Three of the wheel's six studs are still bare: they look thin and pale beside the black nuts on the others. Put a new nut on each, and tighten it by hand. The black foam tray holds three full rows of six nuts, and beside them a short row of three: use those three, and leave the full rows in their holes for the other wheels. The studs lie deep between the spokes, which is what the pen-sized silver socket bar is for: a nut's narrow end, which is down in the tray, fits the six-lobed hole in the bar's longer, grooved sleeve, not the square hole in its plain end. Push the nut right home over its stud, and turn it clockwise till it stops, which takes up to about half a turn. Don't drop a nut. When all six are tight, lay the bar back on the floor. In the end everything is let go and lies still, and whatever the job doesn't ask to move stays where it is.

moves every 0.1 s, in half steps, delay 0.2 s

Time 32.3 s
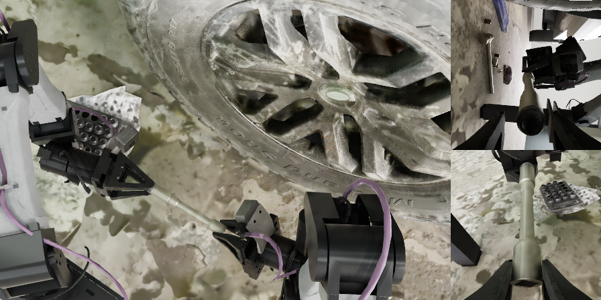C569 R496725298413531539546521586021 L466721317595511471512401500035

R551484527509532477490 L464508521487502513490
R571464540512552466490 L447520532479502523490
R582422547518574455490 L429548560471496547494
R591384563529590448490 L418568576467490567500
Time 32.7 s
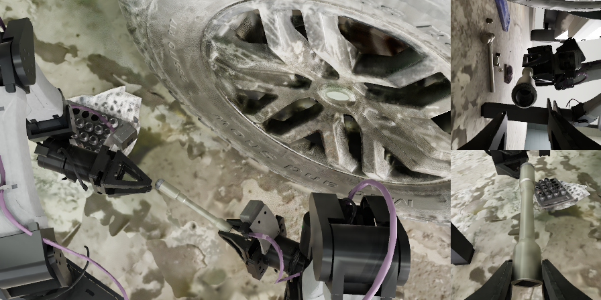C569 R500726298418536545554519582021 L464721319595513470514401502029

R601370554531602444490 L411584595461482587500
R604374540529606446490 L407594610460472600500
R618392514524612442490 L400602622457458611500
R633408495519618440490 L394604630460444619500
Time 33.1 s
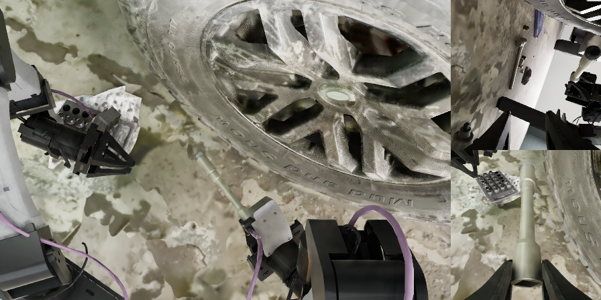C569 R511710301457549576584491553021 L451731333586542472548414518026

R640420470512618433490 L390600635467428623500
R643426448503618427490 L390594642476418625500
R634422435499610420490 L392584646489406624500
R625418424495602415490 L388576651504398624500
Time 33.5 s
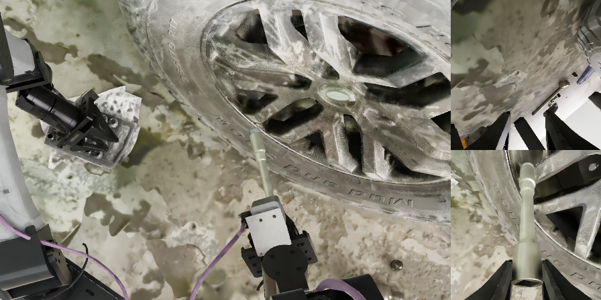C569 R523697299509548587591461512021 L438744350557580478578458547026

R602418441496584424490 L393566645520392616500
R583418459500568433490 L398560637532392608500
R566432474505552452490 L418566610536406589500
R552444485507538467490 L436576582535422573500
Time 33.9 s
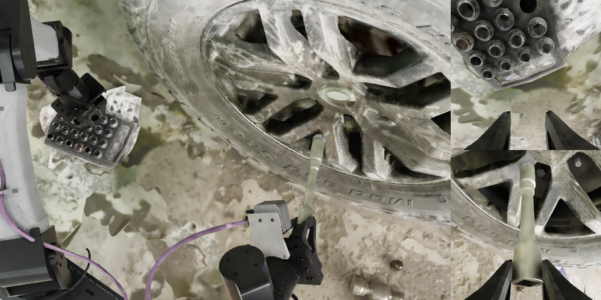C569 R533688293551540576573433487021 L427752370511599496563496578026

R540456488508528478490 L454578546525446550500
R531462492509524485490 L465574530519464533500
R526462493510520486490 L469558522514478522500
R526462493511520488490 L473544517511486514500
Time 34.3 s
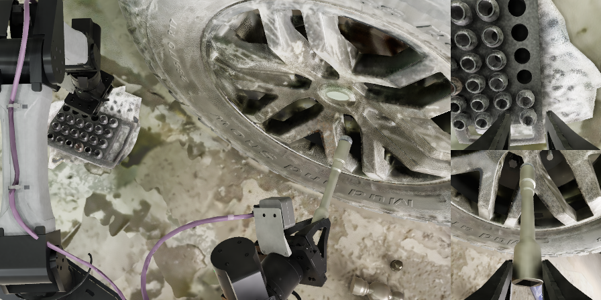C569 R536686292559536572566427483021 L424761377486599504541502591026

R525464491511520488490 L476528515508492512500
R525464491511520488490 L479522511506494510500
R523464492512520490490 L482518509506496510500
R520470494511516491490 L482520505505496508500
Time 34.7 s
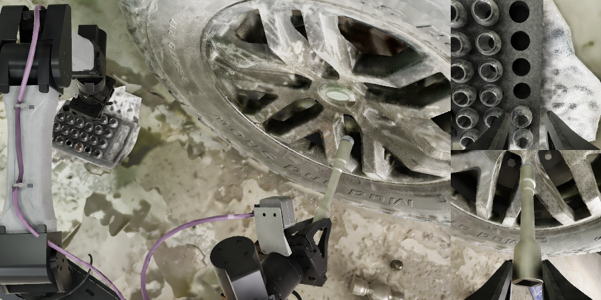C569 R537685292561535571564426481021 L423766378481598506535501594026

R517478494507514493490 L481520503504496509500
R512488492504510495490 L482520502504496509500
R508494495502506496490 L487518501503498508500
R505498497 L491510504
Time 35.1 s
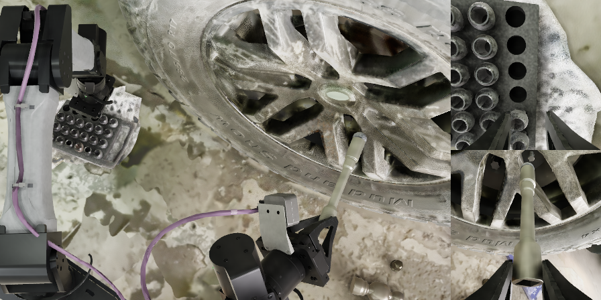C569 R539681291566530568560424475021 L422767379480598507534500594026

L493502507
L497496509
L499498506
hold
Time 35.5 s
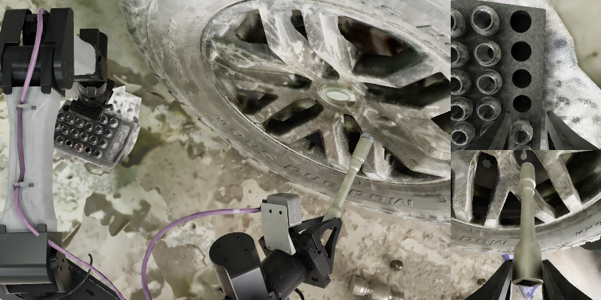C569 R540681291568529567559424473021 L421768379477597508534500594026

hold
hold
hold
R499504498
R499504498
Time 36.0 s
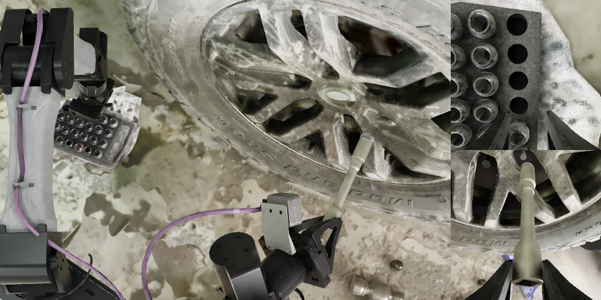C569 R540680291568529568559424473021 L421768379477597508534500594026

R499506498
R499506498
R498504501
R499504506500496500490
R501504509
R503506515
R505510518497494499490
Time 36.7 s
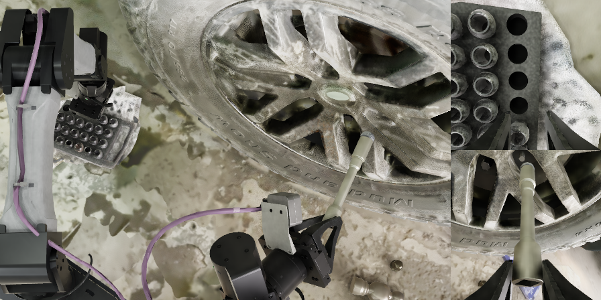C569 R540680291568528568559425472021 L421768379477597508534500594026

R504512521497494499490
R503512524498492501490
R502510525498492501490
R503508531498490501490
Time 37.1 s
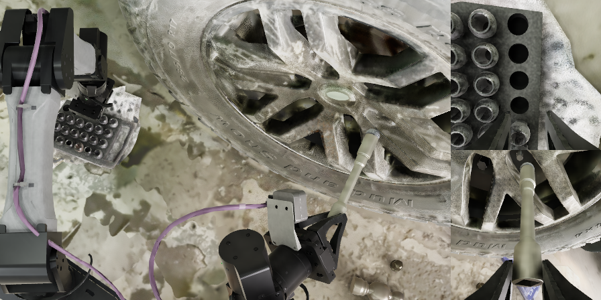C569 R542681293568528567559424472021 L421768379477597508534500594026

R504506536498490501490
R505504542498492501490
R504502547498494501490
R500498545501494502490
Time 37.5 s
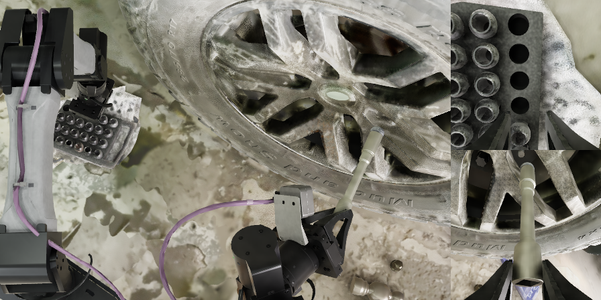C569 R545683295568529567559423473021 L420768379477597508534500594026

R498498537502494503490
R495498525501494502490
R491498520501494502490
R490498521501494502490
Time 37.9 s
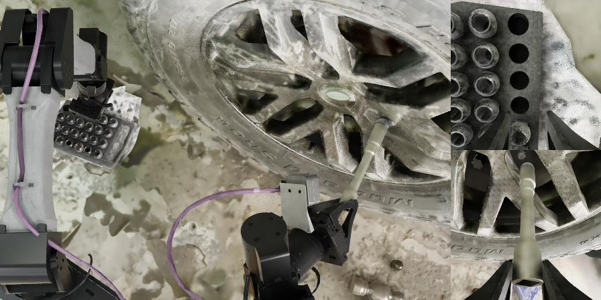C569 R547683299569529566558423473021 L421768379477597508534500594026

R489498519502494503490
R489498519502494503490
R490500518502494503490
R491500515501494502490
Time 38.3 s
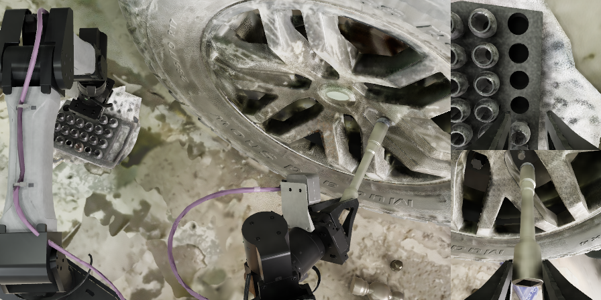C569 R547683299569529566558423473021 L421768379477597508534500594026

R495500510
R496498505
R499498503
hold
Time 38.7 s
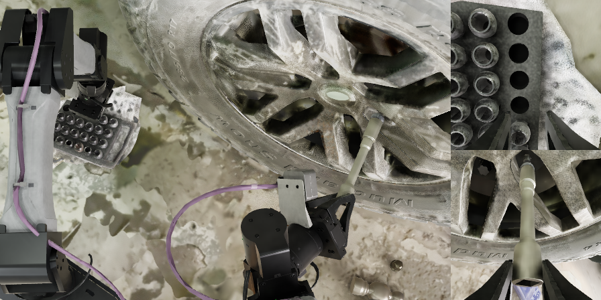C569 R546683301567530568559424475021 L421768379477597508534500594026

hold
hold
hold
hold
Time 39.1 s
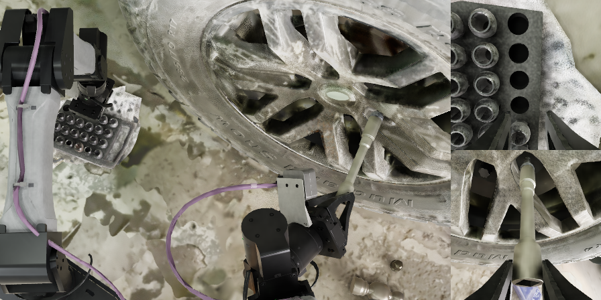C569 R546683301567529569560424474021 L421768379477597508534500594026

R499500503
R500500504501498502490
R501500509
R505502511502498503490
R505502516
R506500517502500503490
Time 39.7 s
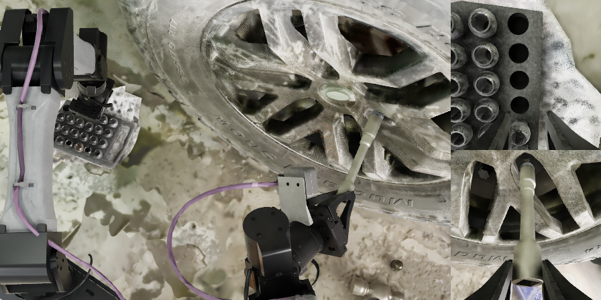C569 R546683302566529569560424474021 L421768379477597508534500594026

R504498514
R502496511
hold
hold
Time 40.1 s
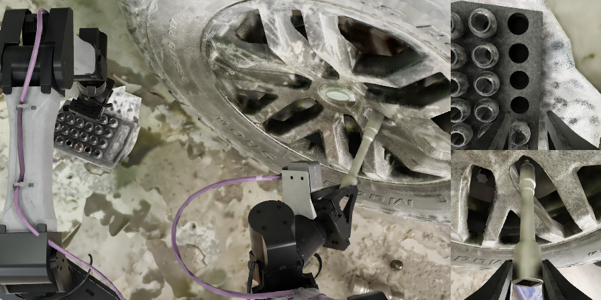C569 R547683304566529569561425473021 L421768379477597508534500594026

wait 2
R500500504
R502498506
R501502513501498502490
R503508519503496508490
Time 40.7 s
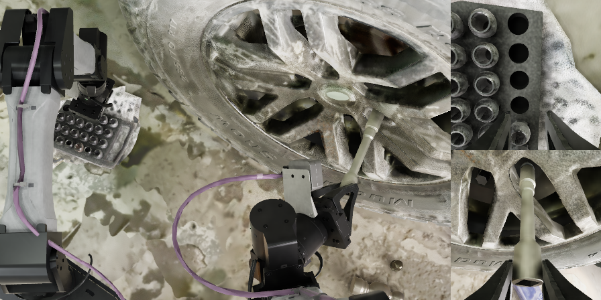C569 R547683305566529569561426473021 L421768379477597508534500594026

R502510525513496525490
R497510528524496544490
R490504525536496567490
R488498526545496585490
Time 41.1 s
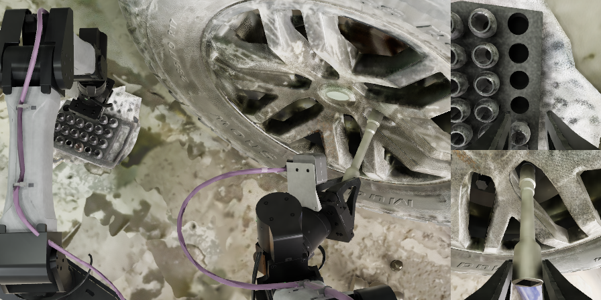C569 R549683307564531570565430471021 L421768379477597508534500594026

R488488529553492601490
R486482530561490610490
R487474532565490615490
R486466533567490616490
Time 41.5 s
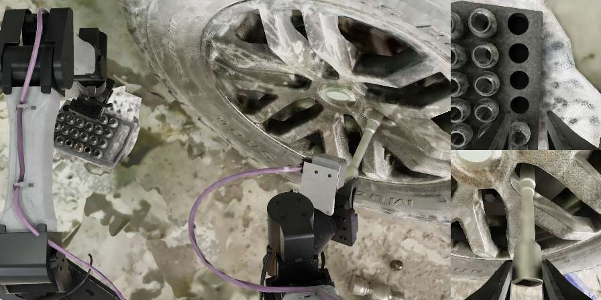C569 R548684308554537575583461460021 L421768379477597508534500594026

R489452535570490617490
R500500500500500500490
R500500500500500500490
R500500500490502480490
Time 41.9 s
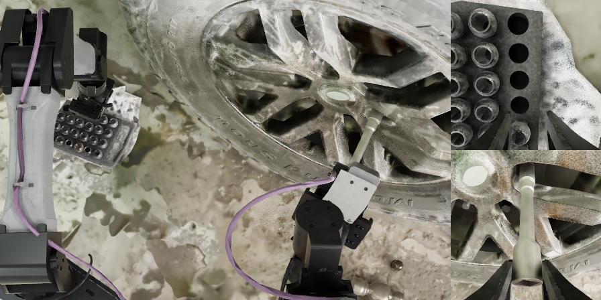C569 R547685310538540583590506456021 L421768379477597508534500594026

R504500500496502491490
R503500501497502492490
R503500501497502495490
hold
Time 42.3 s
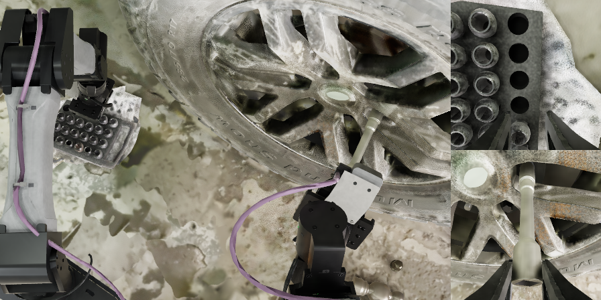C569 R547685309538541583590504456021 L421768379477597508534500594026

R499496503502500503490
R495492508508498512490
R490480514521496532490
R487468520532494550490
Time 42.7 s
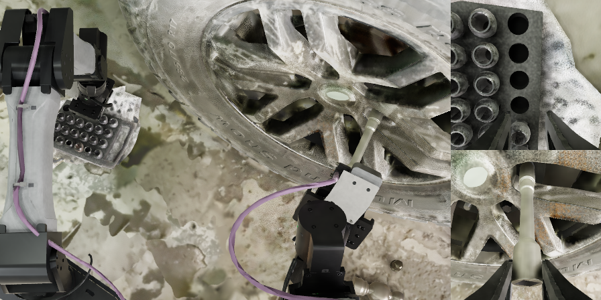C569 R547685309539541583590503456021 L421768379477597508534500594026

R486454523545492571490
R489440524557490585490
R491438523565490594490
R492434522568490599490
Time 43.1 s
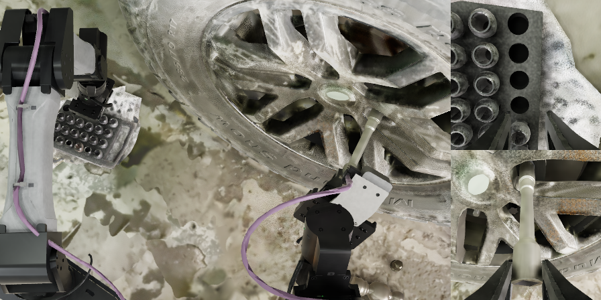C569 R546685310530540587585530457021 L421768379477597508534500594026

R500500500500500500490
R500500500500500500490
R495508503490502480490
R499506503496502493490
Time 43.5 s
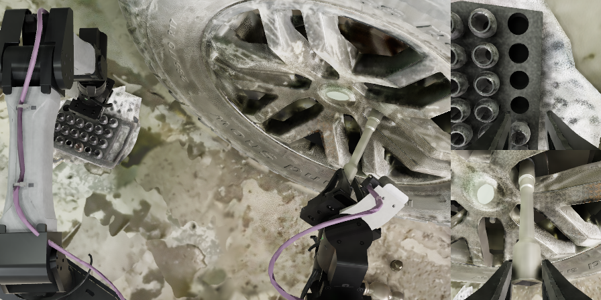C569 R546685310526538589582540459021 L421768379477597508534500594026

R498506504
R499504503
R497504502
R498504504
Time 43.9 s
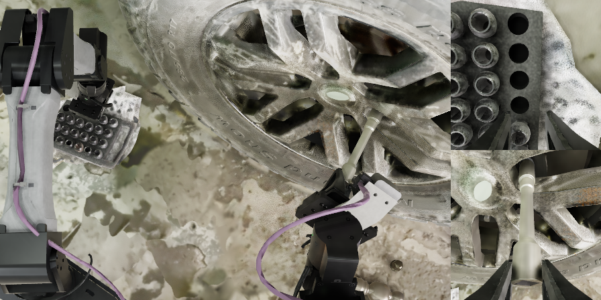C569 R546685310528538588582538458021 L421768379477597508534500594026

R492492510508496512490
R486480516518492524490
R487462520535490547490
R491444523552488569490
R496450519556488580490
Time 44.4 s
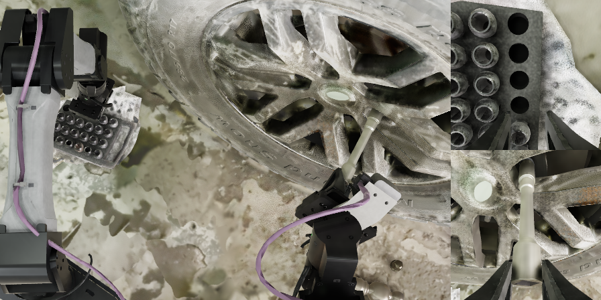C569 R546685310527537589581541458021 L421768379477597508534500594026

R499454517557490585490
R501466513544496569490
R508478509532500553490
R500500500500500500490
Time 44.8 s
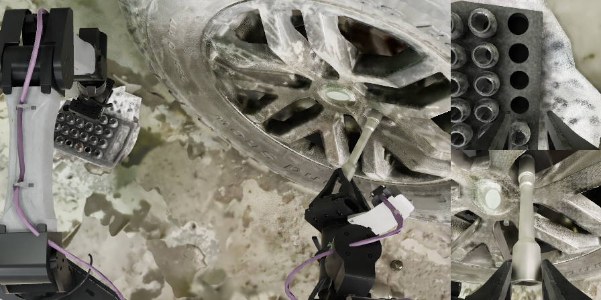C569 R545685311515530594567567468021 L421768379477597508534500594026

R500500500500500500490
R499490503496502493490
R501490502
R501490502
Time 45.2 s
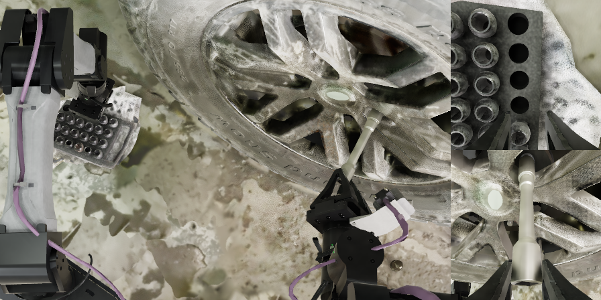C569 R545685311513528595564571470021 L421768379477597508534500594026

R501492502
R501492502
R501492502
R502498499493500497490 L497502499
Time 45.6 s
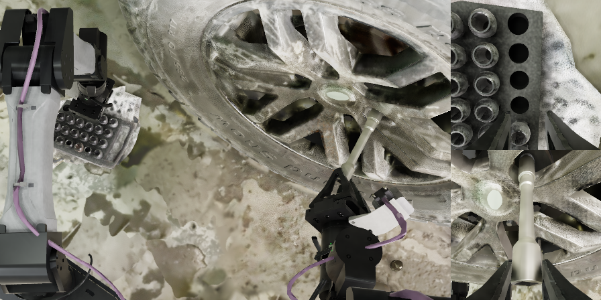C569 R545685311514529595564570469021 L421768379477597508534500594026

R501504497488498496490 L494506502
R503506493484498494490 L493514500
R505508492481498493490 L494520499
R505500490484498494490 L504526495
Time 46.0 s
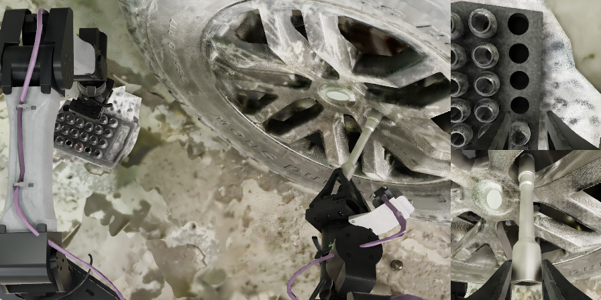C569 R545685311514530594565569468021 L420768379477597508534500594026

R506492487488498493490 L512532490
R500488481492498495490 L519530485
R494484475 L522524486
R487486461499500498490 L522518490
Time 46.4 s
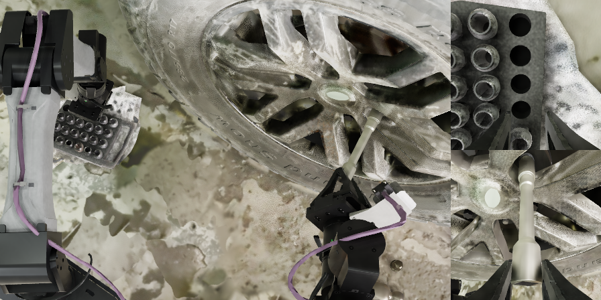C569 R545684310514535593568565465021 L420770378477597508533500594026

R480488446 L520516490
R477492434 L512516485
R475492435 L508516483
R475492447503500501490 L505516482
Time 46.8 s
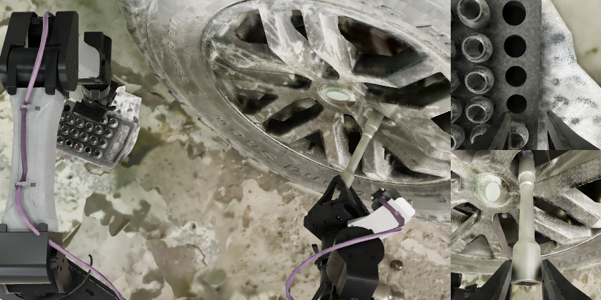C569 R543684304515537592569563464021 L422771379477597509534499594026

R476488459506498501490 L505516482
R484484475507498503490 L506514484
R490488480507498503490 L505514485
R494490487505498504490 L504512488
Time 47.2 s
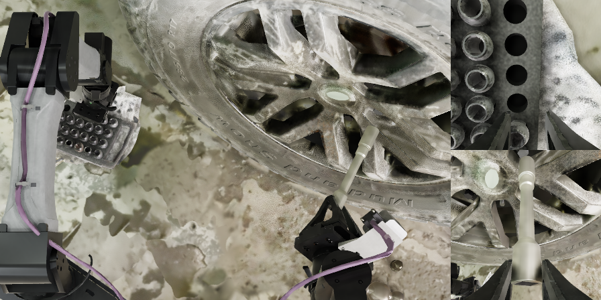C569 R541684299515538591570562463021 L422771378477597509534499594026

R494492487505498504490 L501506494
R492490488505498504490
R492490488505498504490
R494490490506498501490
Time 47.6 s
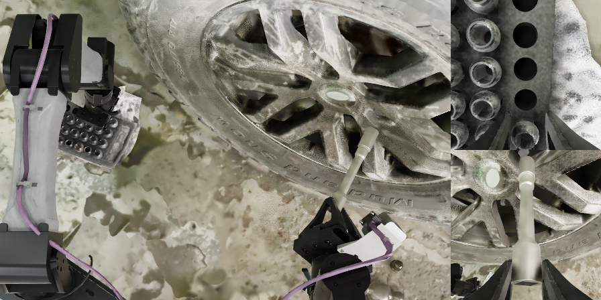C569 R540684298515538591569562463021 L423773376478597508534500594026

R492492495
R493494500
R497494502
hold
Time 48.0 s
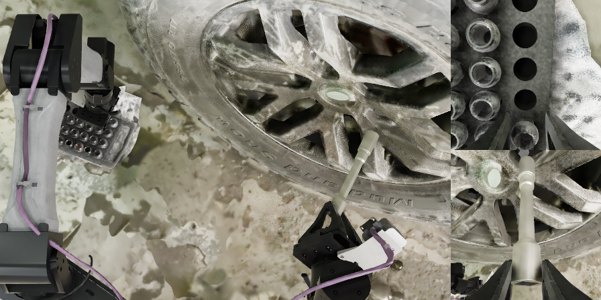C569 R540683297515537592569563464021 L423773376478597508534500594026

hold
hold
hold
hold
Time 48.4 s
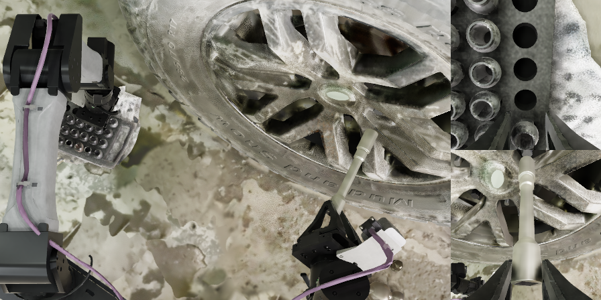C569 R540682297514536592569563465021 L423773376477597508534500594026

hold
L501498502
L503498501
L509498499
L514498496
L517498494
L518498491
L512496497502500499500
L508494502
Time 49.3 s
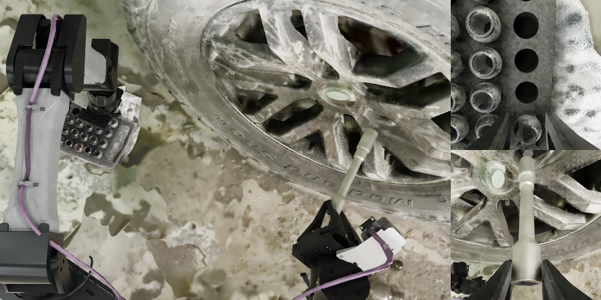C569 R539682297514536592569563465021 L425774375477597507534501594026

L503494505
L503492505
L502496506
L502498506
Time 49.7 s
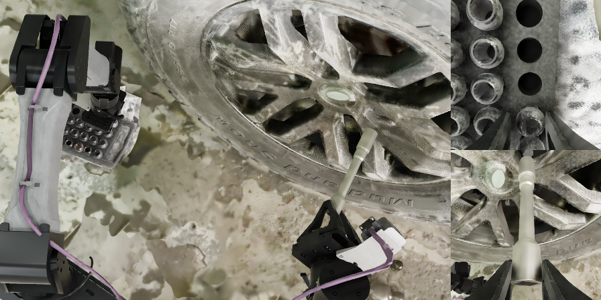C569 R539682297514536592569563465021 L426774374477597507535501594026

L502498506
L502498506
L502498506502500499474
L502498506502500499474
L500498504502500499480
L500498504502500499480
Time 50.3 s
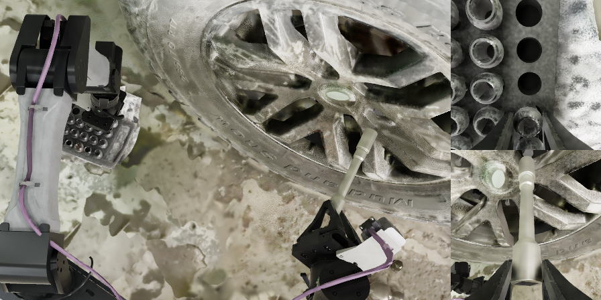C569 R539682297514536592569563465021 L426774374477597507534501594021

L502498506502500499480
L500498504
L502498503
R483506504497486495490 L501492502
R468512506494470487490 L501486502
R444532510490448478490 L504468495495504496490
R426550510486430471490 L506448487491508494490
R414570510486418466490 L521424470479526475490
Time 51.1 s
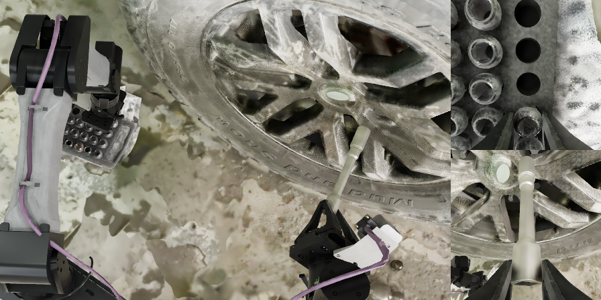C569 R537683297509536593574560470021 L426774374477597508534501594021

R406568513490408466490 L536408453468544458490
R403564515499404469490 L553398428463566431490
R401562512506400472490 L558392408462580411490
R400568503514396477490 L563384388468586392490
